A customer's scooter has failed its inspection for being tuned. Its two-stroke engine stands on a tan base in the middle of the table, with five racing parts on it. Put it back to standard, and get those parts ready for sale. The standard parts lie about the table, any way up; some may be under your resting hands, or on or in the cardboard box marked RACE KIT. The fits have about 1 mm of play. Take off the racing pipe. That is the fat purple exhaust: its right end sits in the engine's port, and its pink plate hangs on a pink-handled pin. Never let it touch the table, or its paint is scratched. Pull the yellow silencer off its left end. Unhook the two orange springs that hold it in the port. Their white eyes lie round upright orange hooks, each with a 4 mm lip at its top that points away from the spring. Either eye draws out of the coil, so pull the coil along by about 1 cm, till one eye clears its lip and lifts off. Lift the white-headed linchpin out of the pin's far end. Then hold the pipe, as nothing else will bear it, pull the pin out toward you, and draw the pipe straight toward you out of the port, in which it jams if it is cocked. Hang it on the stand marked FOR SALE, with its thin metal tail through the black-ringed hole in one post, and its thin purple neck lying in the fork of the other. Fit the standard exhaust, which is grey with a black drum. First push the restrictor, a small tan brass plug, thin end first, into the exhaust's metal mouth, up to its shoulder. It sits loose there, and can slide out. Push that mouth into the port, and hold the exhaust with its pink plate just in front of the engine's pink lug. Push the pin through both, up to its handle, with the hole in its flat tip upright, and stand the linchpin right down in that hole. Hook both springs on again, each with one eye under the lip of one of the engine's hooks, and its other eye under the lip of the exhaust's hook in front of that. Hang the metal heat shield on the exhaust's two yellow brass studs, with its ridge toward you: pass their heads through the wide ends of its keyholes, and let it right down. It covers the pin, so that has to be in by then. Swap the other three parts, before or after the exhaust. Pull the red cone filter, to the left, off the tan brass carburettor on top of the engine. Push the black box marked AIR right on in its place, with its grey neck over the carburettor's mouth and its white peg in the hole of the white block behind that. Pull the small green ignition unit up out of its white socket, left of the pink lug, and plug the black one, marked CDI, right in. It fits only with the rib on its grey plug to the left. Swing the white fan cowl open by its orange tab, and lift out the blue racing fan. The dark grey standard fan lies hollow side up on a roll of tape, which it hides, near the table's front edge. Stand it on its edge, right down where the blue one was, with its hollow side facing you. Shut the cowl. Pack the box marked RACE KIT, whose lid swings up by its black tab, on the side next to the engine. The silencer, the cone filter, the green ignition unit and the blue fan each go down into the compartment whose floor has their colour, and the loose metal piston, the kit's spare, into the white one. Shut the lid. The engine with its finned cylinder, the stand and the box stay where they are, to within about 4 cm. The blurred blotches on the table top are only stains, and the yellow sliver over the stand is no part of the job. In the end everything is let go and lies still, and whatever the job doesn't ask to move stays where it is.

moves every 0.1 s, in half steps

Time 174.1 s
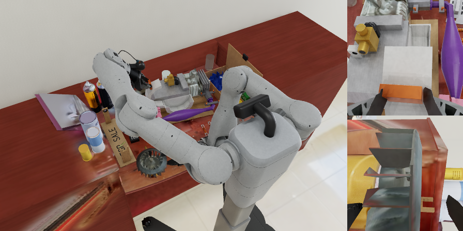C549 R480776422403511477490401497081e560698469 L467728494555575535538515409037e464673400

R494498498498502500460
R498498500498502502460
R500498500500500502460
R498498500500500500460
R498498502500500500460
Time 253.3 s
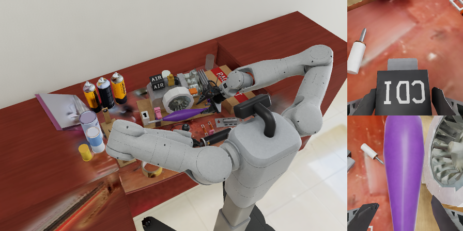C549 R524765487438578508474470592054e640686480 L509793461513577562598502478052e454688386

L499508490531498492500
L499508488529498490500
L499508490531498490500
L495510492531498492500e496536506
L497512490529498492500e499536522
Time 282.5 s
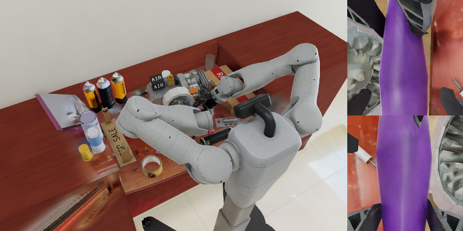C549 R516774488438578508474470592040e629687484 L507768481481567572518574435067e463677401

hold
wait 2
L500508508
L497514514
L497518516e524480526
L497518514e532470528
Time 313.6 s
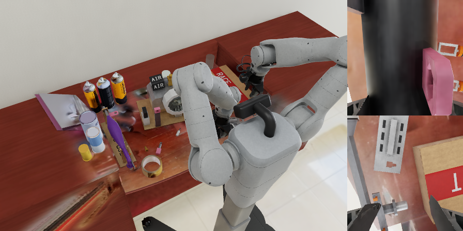C549 R583746495496599514476485596051e641645441 L548785462499600499460501592048e509660426

L476468537502496496490e491482483
L460450556504496494490e490474475
L448434565506494496490e490468467
L434418566506494496490e488462461
L428404564506496496490e489460455
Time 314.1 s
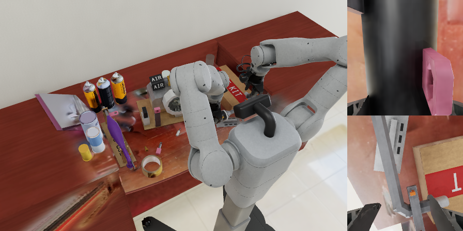C549 R583746495496599514476485596051e641645441 L536770474503600500458502591048e507654420

L416392555508496500490e489460451
L413386543506496500490e489462449
L410384528504496502490e491464449
L413386519504496504490e493470451
L423396507502496504490e493474455
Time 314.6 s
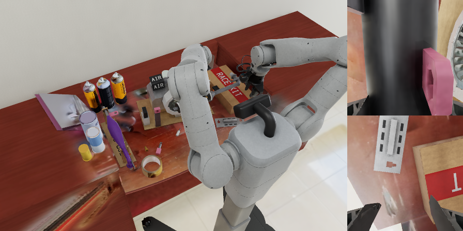C549 R583746495496599514476485596051e641645441 L515744480501600500456500590048e505646409

L434410498502494502490e494480462
L450432495e496484470
L468456496502498502490e497490482
L486480501e498496494
L496494502
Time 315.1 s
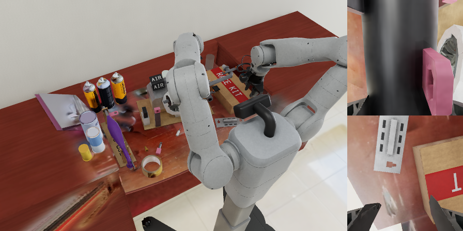C549 R583746495496599514476485596051e642645441 L507732479499600500454500589048e504643403

hold
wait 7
R470498498503490508500e508506506
R393486487514462529500e527524520
R312454462525434556500e548544533
R278414426530424572500e558560536
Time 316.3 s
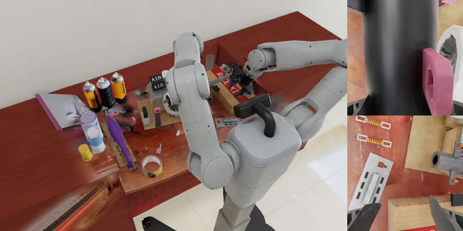C549 R557739490463591520455463581051e648650445 L507732479500600501454499589048e504643403

R307390410528434572500e552560531
R378410424519458551500e535542520
R454460463509484521500e513518509
R491492489
hold
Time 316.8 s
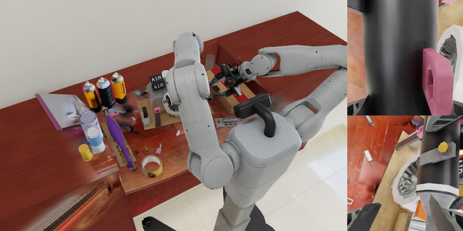C549 R536725479434573517450441563051e654659449 L507732479500600501454499589048e504643403

hold
hold
R482498501500498508500e501514518
R446488501502498528500e505544550
R428474504501502544500e510572567
R448478501498502536500e511564553
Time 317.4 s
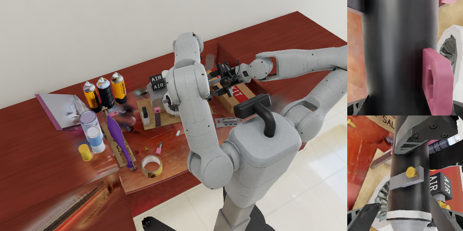C549 R525721480420557518464430562051e655666457 L507732479500600501454499589048e504643403

R480492499499500516500e505532522
hold
hold
hold
hold
R490506503500500500510
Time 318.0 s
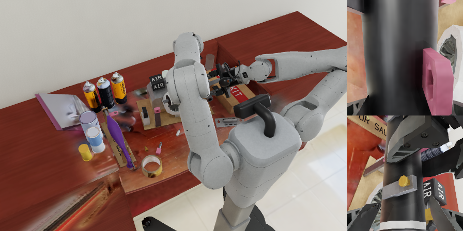C549 R523721480418554518467429562053e656670460 L507732479500600501454499589048e504643403

R482514505500502500510
R486512503498500498506
R486512501
R482512505
R484512501
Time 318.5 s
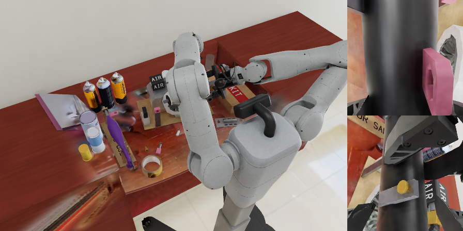C549 R520724481418554518467429562060e650667462 L507732479500600501454499589048e504643403

R486512501
R484510503
R484512503
R490508501
R490508499
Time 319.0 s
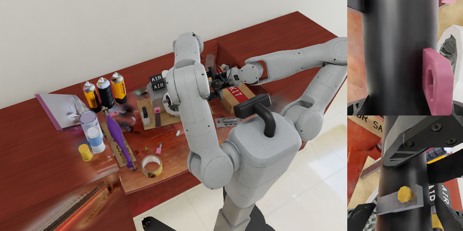C549 R516726482418554518467429562060e646665465 L507732479500600501454499589048e504643403

R488506501
R488508501
R490508501
R490508501
R492506501
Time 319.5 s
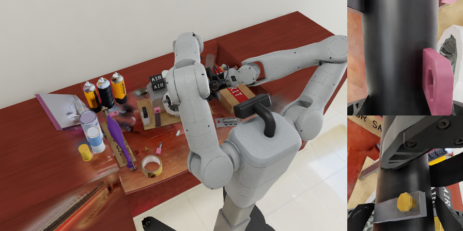C549 R514728482418554518467429562060e643664466 L507732479500600501454499589048e504643403

R492504501
R492504500
R492504500
R494504500
R494502500
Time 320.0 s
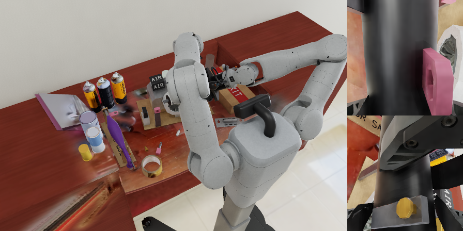C549 R513729482418554518467429562060e641664467 L507732479500600501454499589048e504643403

R494502500
R494504500
R494504502
R492504500
R492502500
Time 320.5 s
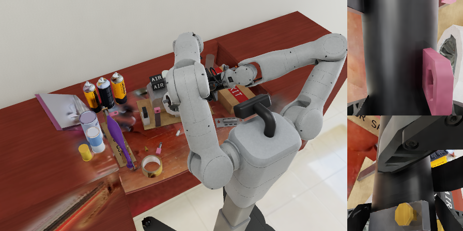C549 R511730483418554518467429562060e639663468 L507732479500600501454499589048e504643403

R494502500
R496502502
R494504500
R494504500
R496502500500500500460
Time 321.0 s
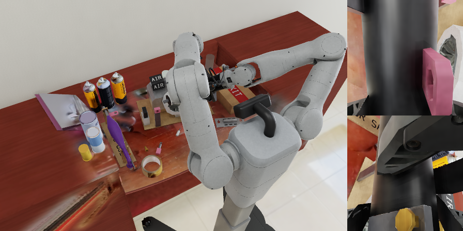C549 R510730483418554518467429562054e638663469 L507732479500600501454499589048e504643403

R498500500500500502460
R498500500500500502460
R498500500500500500460
R500498498500500500460
R500500498
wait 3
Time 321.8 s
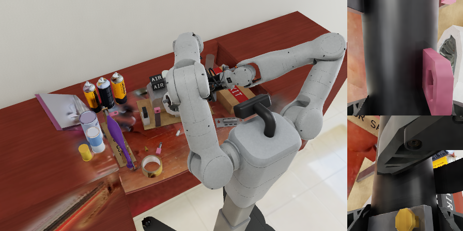C549 R510730483418554519467429563048e638663469 L506732479499600501454499589048e504643403

L502498500500500500514
L502498500500500500512
L500500500500500500510
hold
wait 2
L500462500
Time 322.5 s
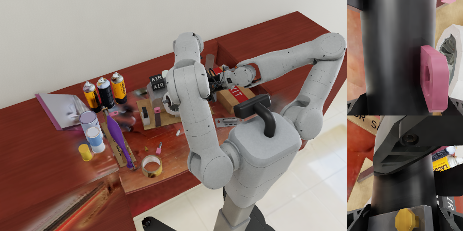C549 R510731483418554518467429563048e638663469 L507731478500600500454500589058e504642403

L500422500
L498422506
L498446504
L498456502500500502472
L498454502500500500472
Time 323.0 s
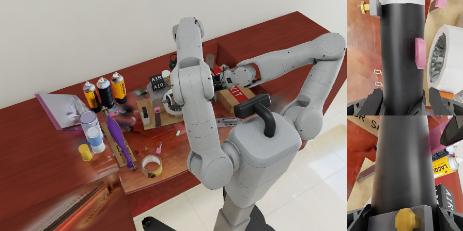C549 R510731483418554518467429563048e638663469 L507715478501600500454500589040e507640400

L498472502500500500484
L498492502
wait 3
Le502500500
L500504498502498496500e498498496
L500506496503496490500e493496490
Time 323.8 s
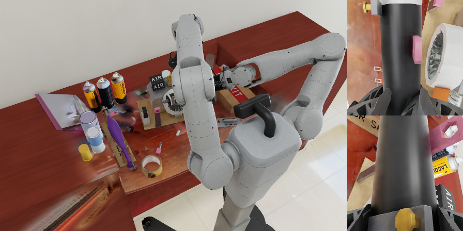C549 R510731483418554518467429563048e638663469 L507713479503600501453500588032e507640399

L500508492505494486500e487496483
L500508494507490480500e481496477
L502508492508488474500e478496473
L500508492510484471500e474496468
L502506494514480467500e472496462
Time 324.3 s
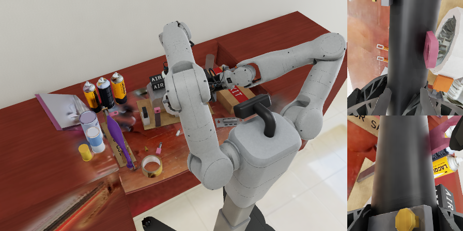C549 R510731483418554518467429563048e638663469 L508716478523597510444505583032e502639394

L504502496516478463500e471496458
L502498500516474461500e469498456
L500494504519468457500e467502454
L496488508521464455500e465504450
L487484511519458453500e465506450
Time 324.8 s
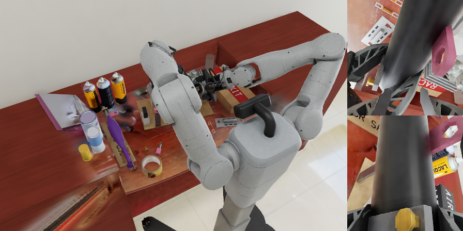C549 R510731483418554518467429563048e638663469 L509714480550578537427516566032e494639383

L479480515519454451500e465508450
L469482514517450451500e465512448
L459484511515448451500e465514448
L449488509513446451500e465518448
L440496504509442450500e467520448
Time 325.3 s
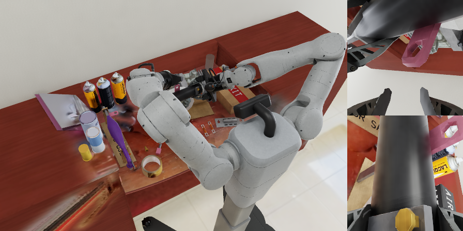C549 R510731483418554518467429563048e638663469 L499710485551547572416544532032e486642370

L436506498503442450500e469522450
L436518492499444452500e471524454
L437530484497448454500e471526456
L443540476493450453500e472526460
L450550471491452455500e476526462
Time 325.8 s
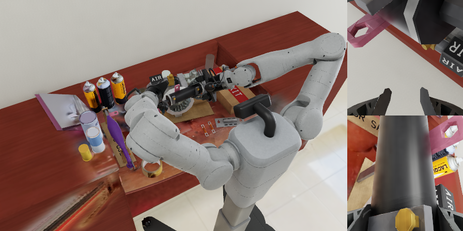C549 R510731483418554518467429563048e638663469 L481717482525532591436576491032e479648360

L464554468489458457500e478524467
L474558466486464461500e480524471
L482554467486470465500e484522475
L492548469488476469500e487518479
L497540476490480475500e489516483
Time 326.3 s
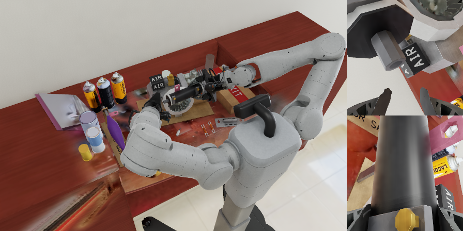C549 R510731483418554518467429563048e638663469 L475731474509538592468588466032e475653354

L501532480493486484500e491512487
L503518488497492490500e495508492
L502508494498498494500e498504496
L502500500
hold
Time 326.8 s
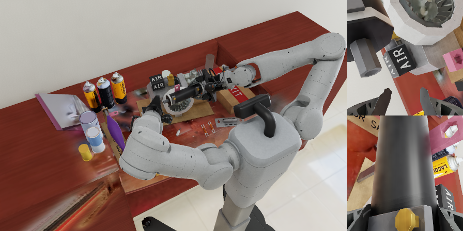C549 R510731483418554518467429563048e638663469 L475734472507540591475589462032e474654352

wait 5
Le500500500
L498498504500496496500e498500502
L492496507502492492500e496502502
L485496509505488490500e494504504
L481494513505484486500e492506505
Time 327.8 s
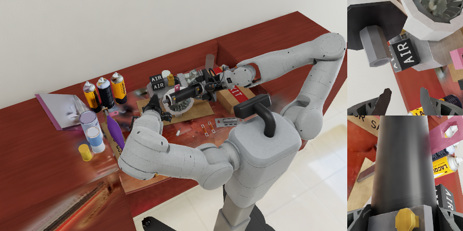C549 R510731483418554518467429563048e638663469 L473733474503538593484592463032e473655353

L477496515503482482500e490508507
L471496514505478478500e488510507
L465498514505474476500e485512509
L463502514506472474500e483514509
L457506511504470472500e483516509
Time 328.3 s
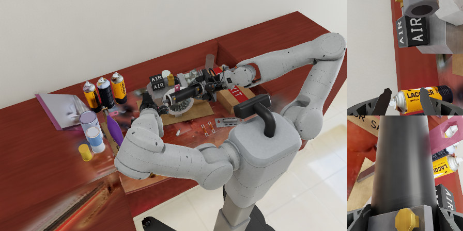C549 R510731483418554518467429563048e638663469 L464732478489534593512594467032e470658355

L453514507502468470500e483516509
L452520503502464468500e483516511
L452528497500464466500e481518511
L452536491498464466500e481520509
L451542485498460466500e481522509
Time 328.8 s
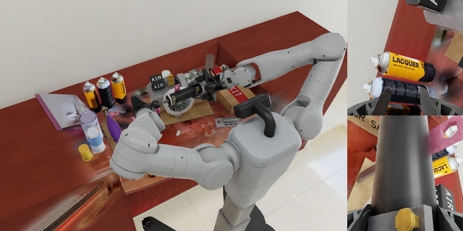C549 R510731483418554518467429563048e638663469 L451738477470540587549584479032e466662357

L457550479496460464500e481522509
L466558474492460461500e483522509
L470562468490460461500e484522507
L480566463488462463500e484524507
L489570459488464463500e484524505
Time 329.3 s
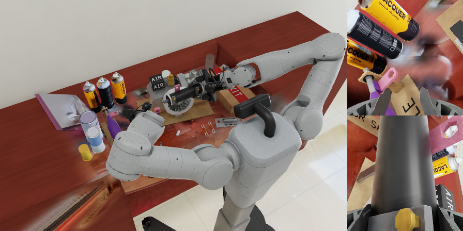C549 R510731483418554518467429563048e638663469 L443753469458559569580560498032e462668359

L499572458486466461500e486524505
L507572454484466461500e486522505
L515566455484468463500e488522503
L525564453484470465500e488522503
L531558456484472465500e490522501
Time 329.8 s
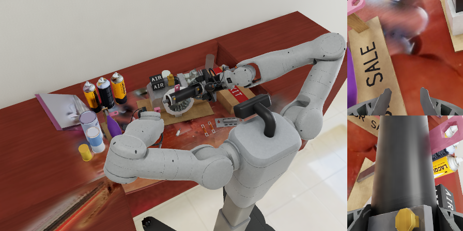C549 R510731483418554518467429563048e638663469 L447770457464580547593531518032e458673360

L537554456484476467500e490520501
L537546460486478469500e492518500
L540540464486482471500e494516500
L538532470488484473500e494514500
L536526472489486477500e494512500
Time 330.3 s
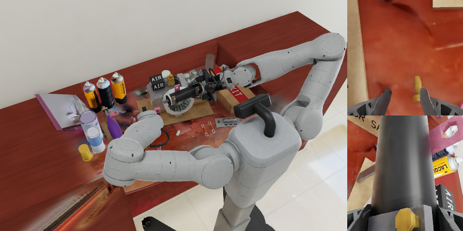C549 R510731483418554518467429563048e638663469 L457780448481593532594508533032e457677360

L532520476491488481500e496512498
L527516482493492484500e496510500
L519512487495494488500e498506500
L510506493496496494500e498504502
L504502496e500502502
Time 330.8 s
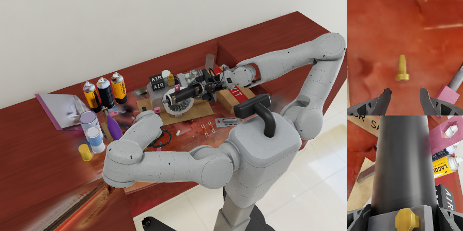C549 R510731483418554518467429563048e638663469 L462783445489596527592500539031e456679360

hold
hold
L502502498
L502502498
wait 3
L500512502
L498524504
L496530504
L496532504
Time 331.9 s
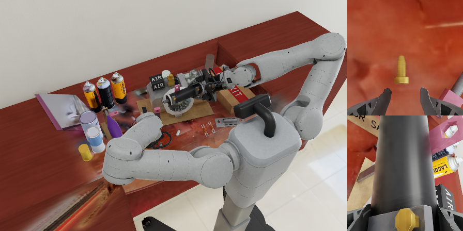C549 R510731483418554518467429563048e638663469 L462787445489596526592500539031e455680362

L498522504
L498522502
L498522506
L496524504
L498516504
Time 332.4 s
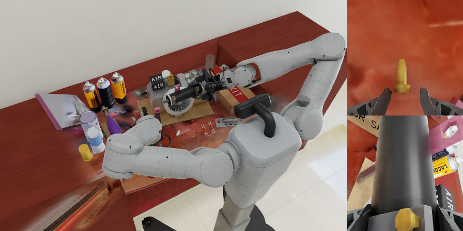C549 R510731483418554518467429563048e638663469 L461792447489596526592500539031e454681367

L498510502
L500508502
L498506502500500500469
L500502502500500500469
L500500502500500500482
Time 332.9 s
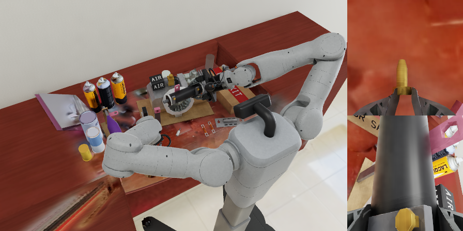C549 R510731483418554518467429563048e638663469 L461794447489596526592500539016e454681368

L500500502500500500485
L498498502500500500485
L498498500500500500485
L500482500
L500464500
L500454504
L500454504
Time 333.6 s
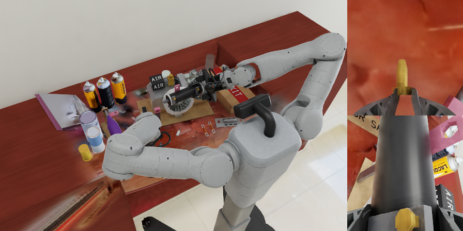C549 R510731483418554518467429563048e638663469 L461788447489596525592500539016e455679366

L500472504
L500488504
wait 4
L500498506502500500490e500500500
L494492528512504503490e500500500
L486480559524508503490e500500502
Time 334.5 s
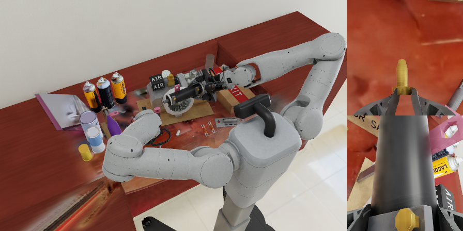C549 R510731483418554518467429563048e638663469 L460784451489594532593498537016e456678364

L481468583534512504490e500500504
L480452601542518505490e500502506
L487440607544524507490e500502506
L495430608546532509490e500502508
L510424599546540509490e500502508
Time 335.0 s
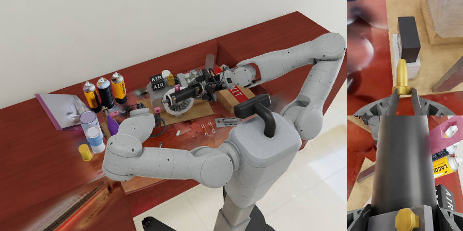C549 R510731483418554518467429563048e638663469 L458771475495577564598493517016e455679365

L521424581541544511490e500500508
L532430560535548514490e500500508
L542442541529548514490e500500506
L541456525523544513490e500502506
L535470510517540513490e500502506
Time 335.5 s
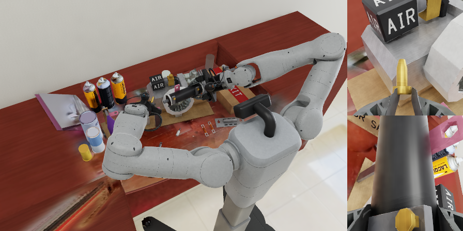C549 R510731483418554518467429563048e638663469 L469753490523553582595506470016e455679366

L528482502511530511490e500500506
L516492499506518506490e500500504
L508496500502508502490e500500502
L500498502
hold
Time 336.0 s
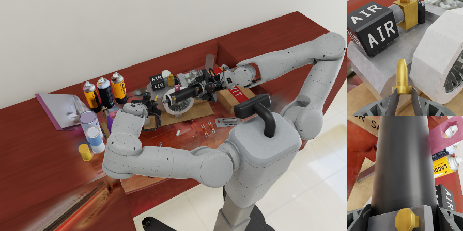C549 R510731483418554518467429563048e638663469 L472751490530551581591510460016e455679367

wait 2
L500494506502504504490e502494506
L503478518505516512490e505484522
L510458535508532525490e511468545
L517444545512548535490e520456565
L531440546509560545490e529450582
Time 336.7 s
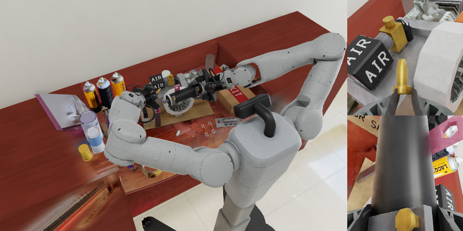C549 R510731483418554518467429563048e638663469 L475742496542552574572530438016e458673377

L542448541505570552490e540450593
L550456533500576558490e550454601
L545472523494576562490e558460602
L539480514488574561490e564468598
L525484510486566559490e565478588
